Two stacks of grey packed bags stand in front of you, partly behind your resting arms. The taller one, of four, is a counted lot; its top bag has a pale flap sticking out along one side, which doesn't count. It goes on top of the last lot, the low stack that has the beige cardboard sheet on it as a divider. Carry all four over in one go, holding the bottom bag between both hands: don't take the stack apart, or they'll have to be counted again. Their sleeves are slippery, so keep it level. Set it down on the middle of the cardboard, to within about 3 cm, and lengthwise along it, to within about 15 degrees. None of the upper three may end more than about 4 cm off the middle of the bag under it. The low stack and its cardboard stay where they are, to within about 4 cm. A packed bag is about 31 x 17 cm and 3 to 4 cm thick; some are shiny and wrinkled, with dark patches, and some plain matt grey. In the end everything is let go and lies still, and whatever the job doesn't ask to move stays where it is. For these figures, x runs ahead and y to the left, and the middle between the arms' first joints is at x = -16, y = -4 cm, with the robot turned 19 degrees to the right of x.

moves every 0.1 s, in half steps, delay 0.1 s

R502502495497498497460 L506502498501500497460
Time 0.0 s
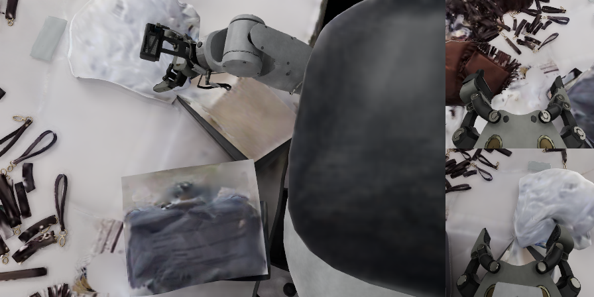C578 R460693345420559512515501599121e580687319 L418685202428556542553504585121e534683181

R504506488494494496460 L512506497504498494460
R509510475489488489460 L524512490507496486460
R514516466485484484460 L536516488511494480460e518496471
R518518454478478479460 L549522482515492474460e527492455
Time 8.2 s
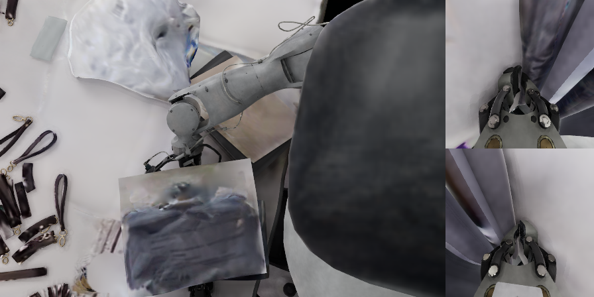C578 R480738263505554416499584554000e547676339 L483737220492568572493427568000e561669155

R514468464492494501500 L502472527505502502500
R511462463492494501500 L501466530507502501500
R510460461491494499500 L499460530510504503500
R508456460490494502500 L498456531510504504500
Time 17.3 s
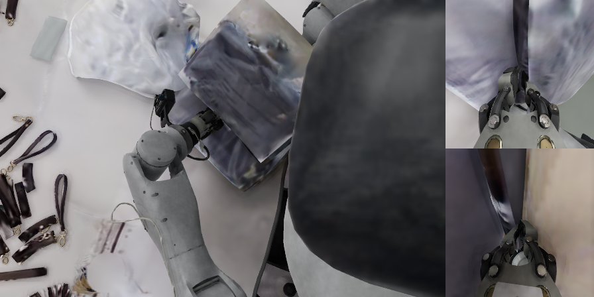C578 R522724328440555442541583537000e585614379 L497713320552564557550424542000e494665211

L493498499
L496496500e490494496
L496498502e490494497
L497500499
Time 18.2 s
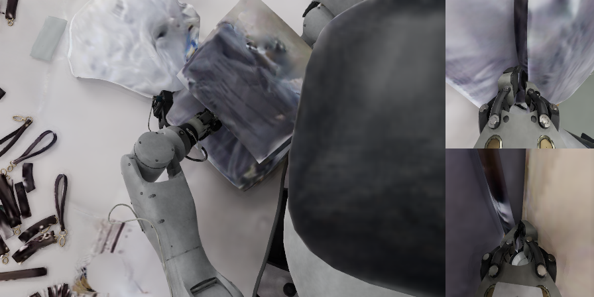C578 R522724328440555442541583537000e585614379 L496713320551564557549424542000e493664211

R500500500501500497500 L497500497
R500498500503500497500 L495500493
R499496498505500496500 L494502490497502499500
L494500491
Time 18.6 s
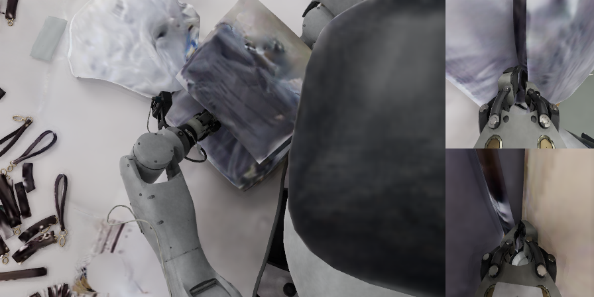C578 R523724328441557442542582538000e585613379 L495713319552564557549424542000e493664210

R498498501503500497500 L493500492
R499500503505502496500 L492500490497500499500
L491502489e486490493
R497498499505500496500 L492500490e484488493
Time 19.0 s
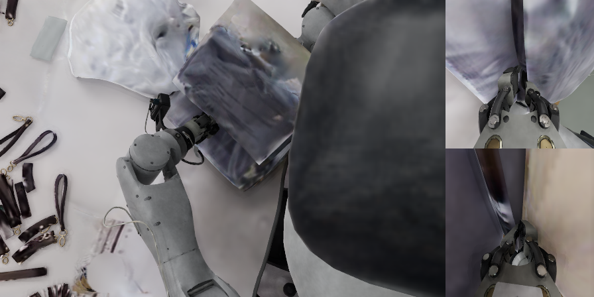C578 R522724328442559444544581540000e584612379 L494713317552565555549424543000e492663210

R500500500504500494500 L490504487496502500500
R497496499505500496500 L492502490
R498498501505502496500 L493502492
R498498501505502496500 L494502490
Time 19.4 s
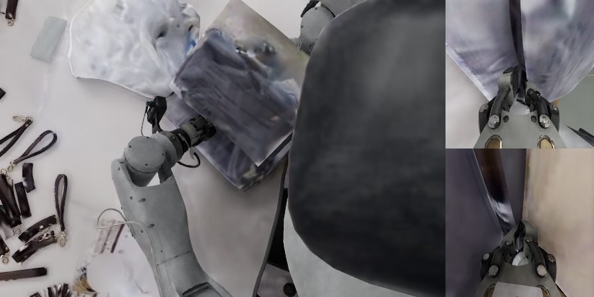C578 R523724328444562446546578542000e583610379 L492713316553566554549425544000e490662209

L494502490
R498498501505500496500 L494502490497500499500
R498498501507500495500 L494500490e486488497
R497496499 L493498492497502499500e486486497
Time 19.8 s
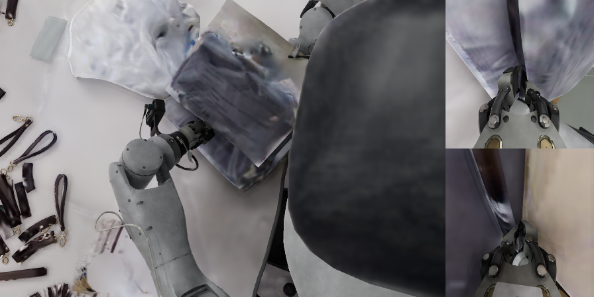C578 R523724328445565447548576543000e583609379 L492713314553566553548425544000e489661208

R497498499503502497500 L493504492
L496502495
L500502496
hold
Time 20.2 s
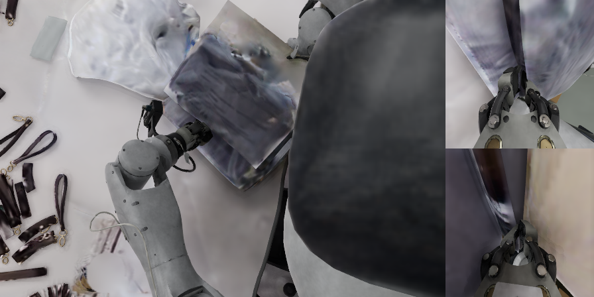C578 R522724328446566448550575544000e582608379 L490713313554566552549425545000e487660208

hold
hold
hold
hold
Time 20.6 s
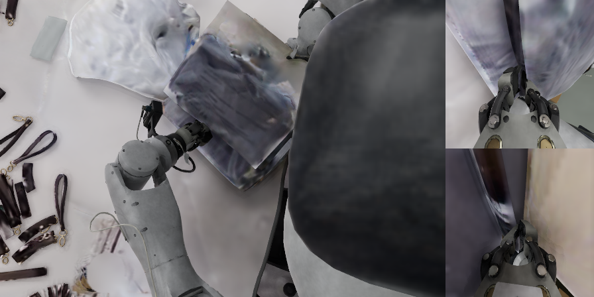C578 R522723328446567449550574544000e582608379 L490713312554566552549425545000e487660207

L499500498
L497500497
R500500500501500497500 L493502492
R500500500503502497500 L489504489498500501500
L490504491
R502500499501502497500 L490502491497498503500
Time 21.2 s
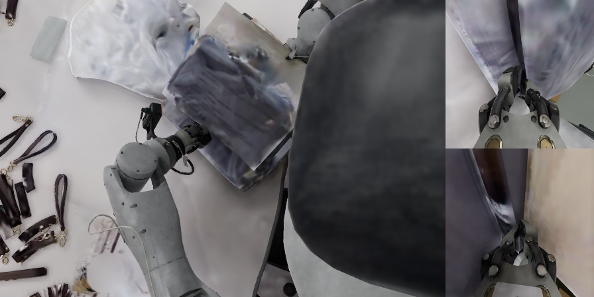C578 R522723328446568450551573545000e582607379 L490714311554566552549425545000e487660206

L489502489e487488488
R503500501503502497500 L490502491e485486491
R501500502505502496500 L487504490
L487502490499500503500
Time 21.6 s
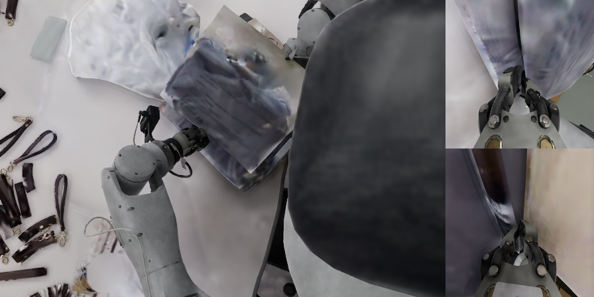C578 R522723328447569451552572545000e581606379 L488714309553568551549426546000e485658205

R499500498503502497500 L488502492
L490502491497500503500
R497498499503502497500 L489502489
L489502489
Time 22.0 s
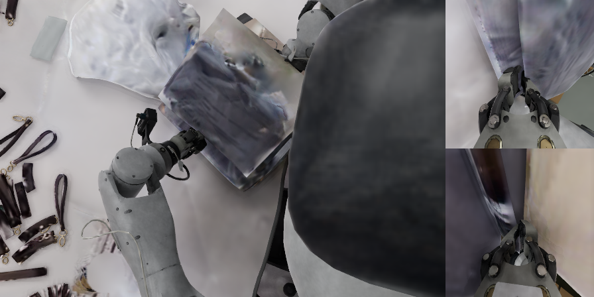C578 R522723328447570452554571545000e581606379 L487715308552569551550427547000e485658204

R500498500503502497500 L489504489
L490502491499500503500e489488494
R500500500503502497500 L490502491e487486494
L487504490497500503500
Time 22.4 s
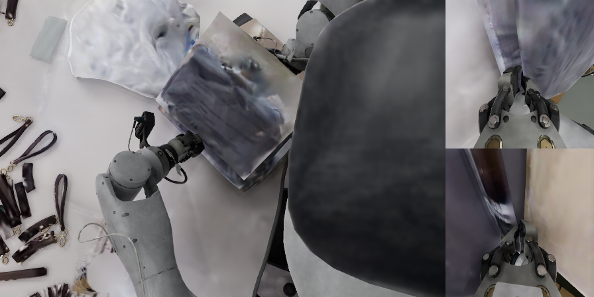C578 R522723328448572454555570546000e580605379 L485715306552569550551428547000e484657203

R500500500503502497500 L489506489
R500500500505502496500 L490506491
R499498498503502497500 L490508491497500503500
R500500500503504497500 L490508491
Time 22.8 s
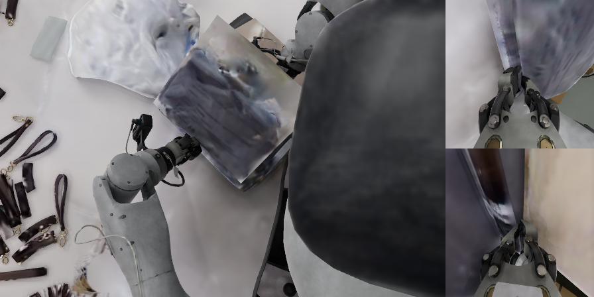C578 R522723328449574456557567547000e580604379 L483716304551571549552429548000e482656201

R501502502505504496500 L490508491497500503500
R500500500504502494500 L492510490
R499498498502502495500 L492510490497498503500
R499498498503502497500 L490512491
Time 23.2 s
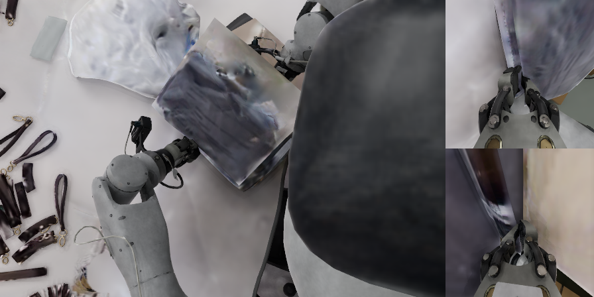C578 R522723328450576458560565547000e580604379 L482717302550572548553431549000e482655201

R501500497505502496500 L493512492497500503500e493490499
R502500499505502496500 L493512492e491490499
L491510493
R500500500503502497500 L491508495497498503500
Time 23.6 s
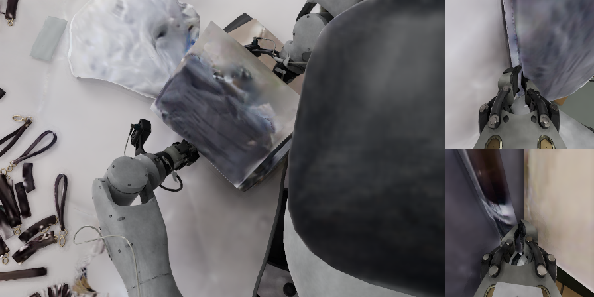C578 R522723328451577460561563547000e580603379 L481719301549574547554432550000e481654200

L494506496
L496502500
hold
hold
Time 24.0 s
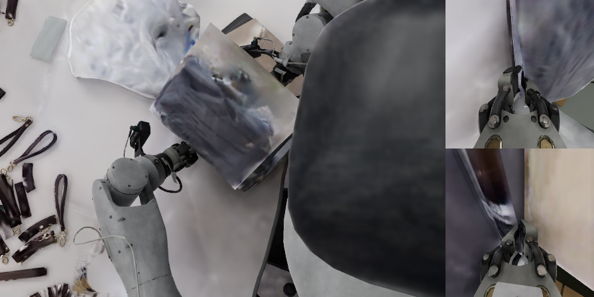C578 R522723328451578461562562547000e580603379 L481720300548575546554433551000e481654200

hold
hold
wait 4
R500500500498500501500
R498498501494500507500
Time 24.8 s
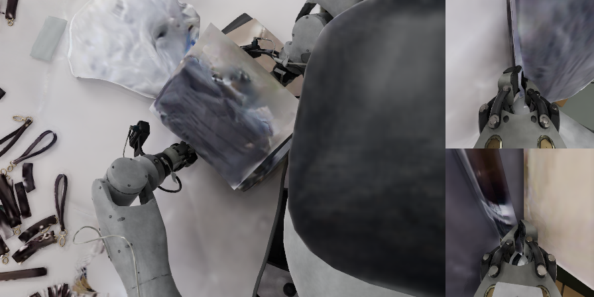C578 R522723328451578461562562547000e580603379 L480720300548575546555434551000e481654200

R501500502492498507500
R504502500492498507500
R504502498490498508500
R504502498490498508500
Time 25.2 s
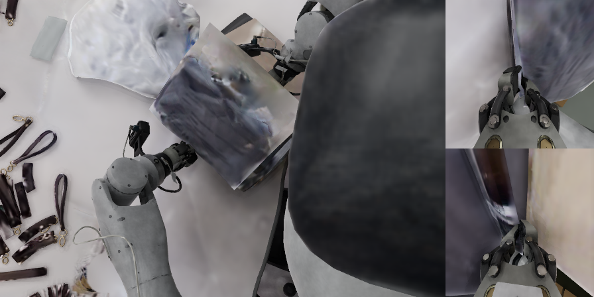C578 R521722328447573457558568545000e580604379 L480720300548575546555434551000e481654200

R504502500491498510500
R504502498491498510500
R506504500492496507500
R504502500490496508500
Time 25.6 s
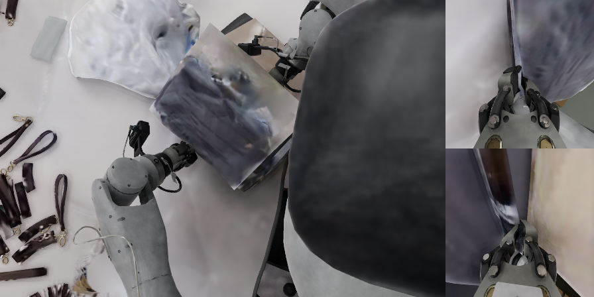C578 R521722328443567453552574542000e581606379 L480720300548575546555434551000e481654200

R504502500490498508500
R505502502492498507500
R508502503492498507500
R509502507495498504500
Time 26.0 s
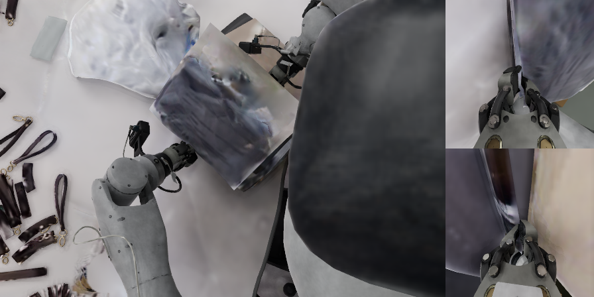C578 R521721328440560448546580539000e583609379 L480720300548575546555434551000e481654200

R511502511
R509498507
R511498511
R511498511498498501500
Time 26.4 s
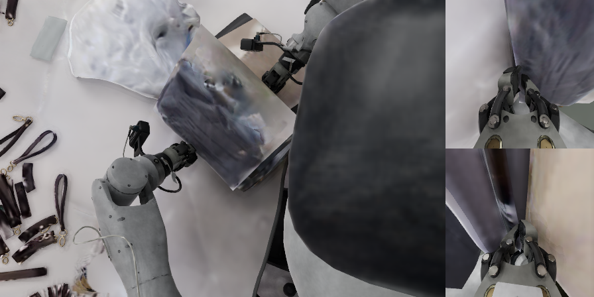C578 R522721330439558446544582537000e582608379 L480720300548575546555434551000e481654200

R509500511
R509500511
R511500511
R511502511500498500500
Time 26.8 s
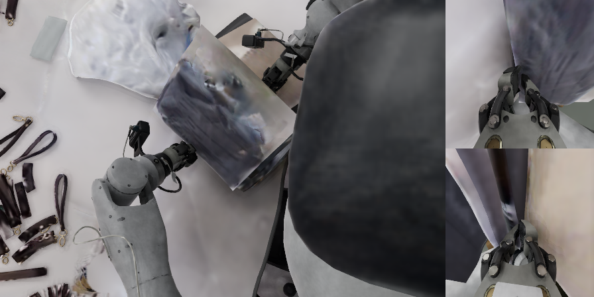C578 R523720332439557445543582537000e582607379 L480720300548575546555434551000e481654200

R511500511
R513500512497498499500
R513502510
R512502513500498500500
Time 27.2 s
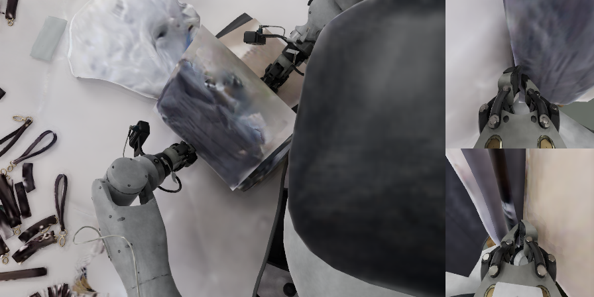C578 R524720334439556444543583537000e581606379 L480720300548575546555434551000e481654200

R512500513
R511502511
R509502507
R509500505
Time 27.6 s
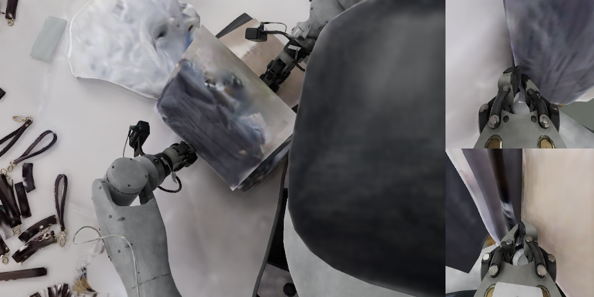C578 R525720336439556444542583537000e581606379 L480720300548575546555434551000e481654200

R508502503
R506502500
R506502500
R506502500
R506502500
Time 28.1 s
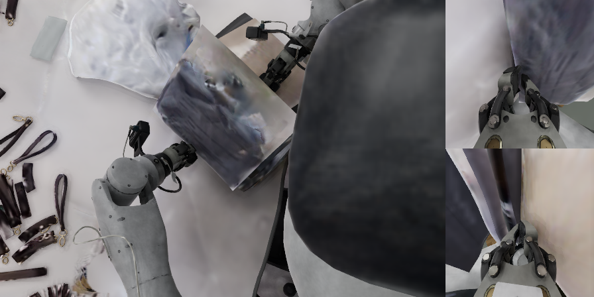C578 R525719337439556444542583537000e581605379 L480720300548575546555434551000e481654200

hold
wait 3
R500498500
R497496499
R496490500498498501500
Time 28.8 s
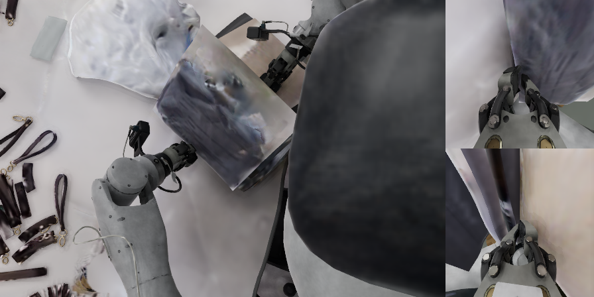C578 R526720337439556444542583537000e581605379 L480720300548575546555434551000e481654200

R495486498
R492488501
R494488500
R494486500
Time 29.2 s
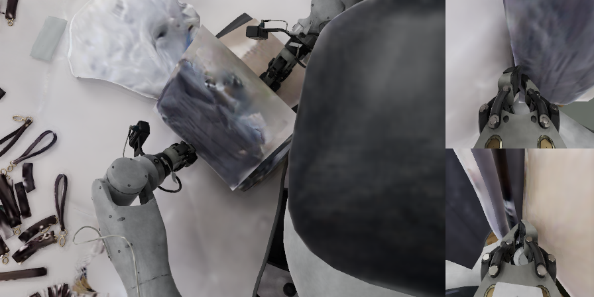C578 R526718337440556442542583537000e580603379 L480720300548575546555434551000e481654200

R494486500
R494486500e510492498 L500498500
R494486500e512492497
R491486499
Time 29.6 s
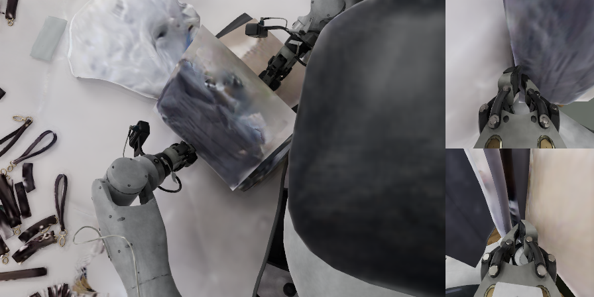C578 R525715337440556443542583537000e580601378 L480720300548575546555434551000e481654200

R491486499499502503500 L503498501
R493486499
R493488499 L501498502e494490500
R490490497 L501496502e493490499
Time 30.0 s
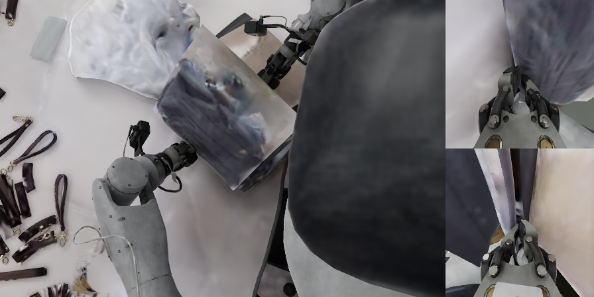C578 R524713336439555442541584536000e580600378 L481720300548575546554434551000e481654200

R488490496 L500494500
R490492496 L503496501
R487494494e513506499 L503494503
R485494491e515508500 L505492502
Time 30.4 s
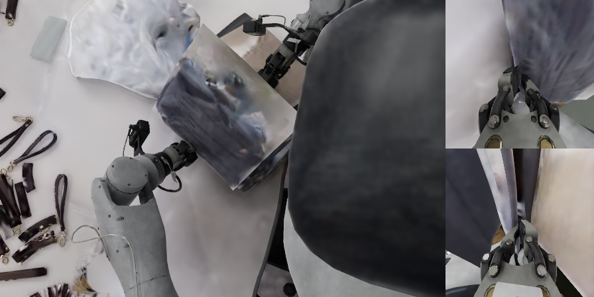C578 R523712336440556443542583537000e580598378 L480719300547575546555434551000e480653200

R482494488 L506488504
R483494485 L504488505
R484496487 L504486505
R483494485 L506486504
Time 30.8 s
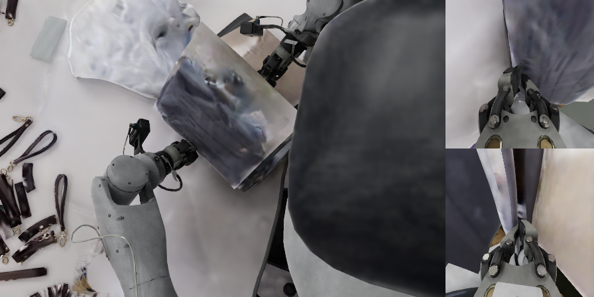C578 R522712335440556443542583537000e582599378 L481718301547575546555434551000e480652200

R484496487 L506486504
R484494487 L506486504
R486494486 L507486506
R486494486 L509484505
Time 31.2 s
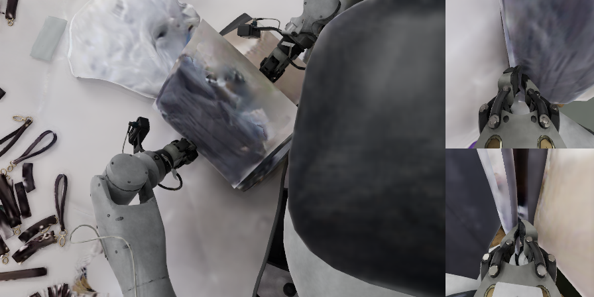C578 R520712334440556443542583537000e582600378 L481716301547575546555434552000e479652199

R485494484 L509484505
R483494485 L508484503
R484494487 L508486503
R484494487 L508488503
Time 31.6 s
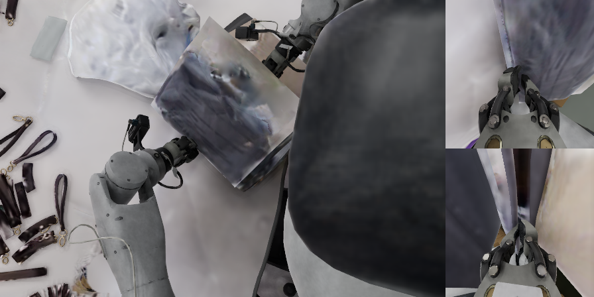C578 R519713333440556443542583537000e582601378 L482713302547575546555434551000e479651199

R487494488 L506492504
R489494489 L505494502
R493496494 L503498501
R494496496
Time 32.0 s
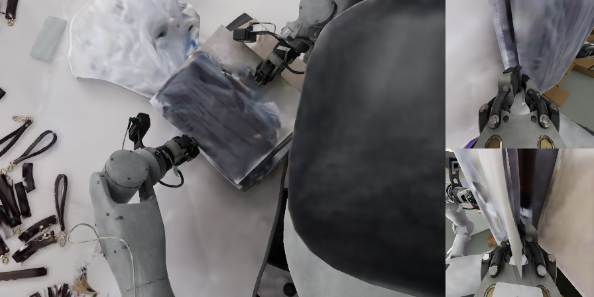C578 R517712331440556443542583537000e583602378 L482711302547575546555434551000e479651199

R495496498
R495496498
R496498500
hold
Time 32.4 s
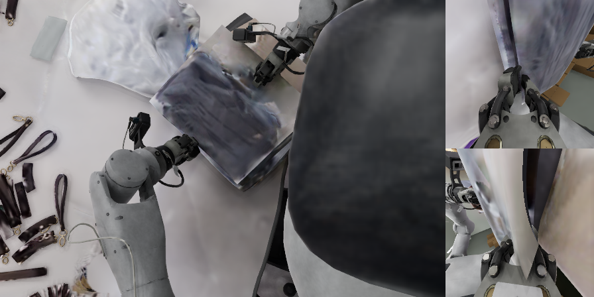C578 R517712331439555443541583536000e583602378 L483711302547575546555434551000e478651199

hold
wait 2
R506502504 L496502495
R510504509498500501500 L493502492
R524510521 L485506484501500497500
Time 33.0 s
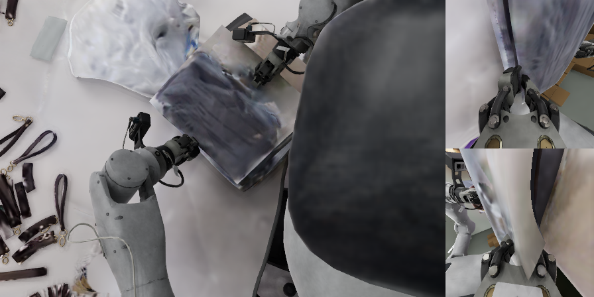C578 R517712331439554443541584536000e583602378 L483711302548575546555433551000e478651199

R534514530 L478508477
R541516533500498500500 L475514476503498497500
R543516537 L478516477
R540516534 L483532479504498494500
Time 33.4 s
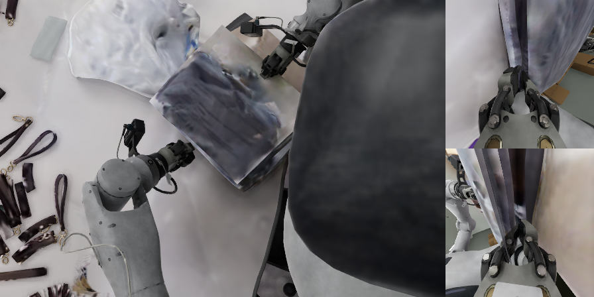C578 R522713337438552442539585535000e583603378 L479713298549573547554432549000e479651197

R535514527499500498500 L486542482507498491500
R531510522 L492552486506498489500
R528510521 L494552490506498489500
R518508512e514508498 L498532494504498494500
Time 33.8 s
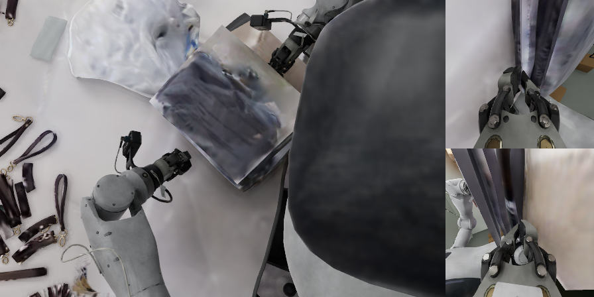C578 R528715342438552442539585535000e583603378 L477721295553568551550426545000e481654198

R517508510e517508500 L498528494502498495500
R513504512499500503500 L497528497507500495500
R516504513 L498534494504498494500
R511504506 L498522496
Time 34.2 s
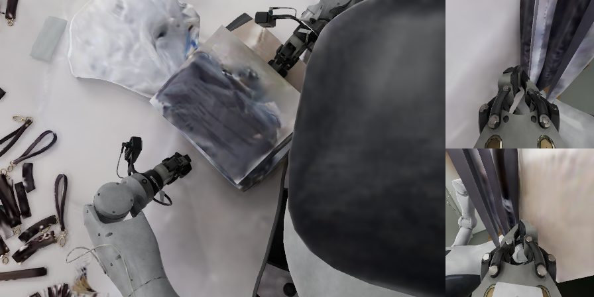C578 R530716345437552442539586534000e585604378 L476727294555564554547423543000e483656201

R510504504 L498516496500500496500
R510504504 L499514498503500497500
R513504506 L497516499
R512504504 L497514499503498497500
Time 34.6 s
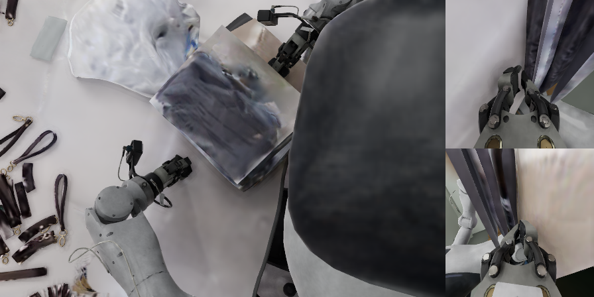C578 R532717346437552442538586534000e585604378 L476731294557562554546421542000e484657205

R510504504e514506498 L497514499
R510504504e516506498 L498514496
R504500505 L501512497501500497500
R503500503 L501508497e500494515
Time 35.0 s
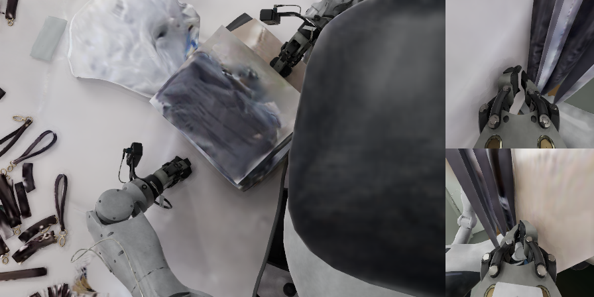C578 R533717347438552442539585534000e587605378 L476733293558560555545420541000e485657207

R504502500
R504502500 L497504497
R504500498
R504500498
